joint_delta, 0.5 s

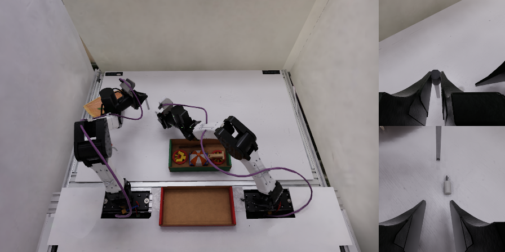R joints 49 134 85 32 0 0, 410 175 35, 62 73 -29, 77 -64 1, 39. L joints 9 104 53 41 50 7, 475 253 132, 74 -66 -11, -66 -75 1, 15. Camera -181 18 937, 51 1 -86, 0 -100 -1

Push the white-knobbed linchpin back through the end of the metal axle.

R485554585491470494497 L483548537546471489485
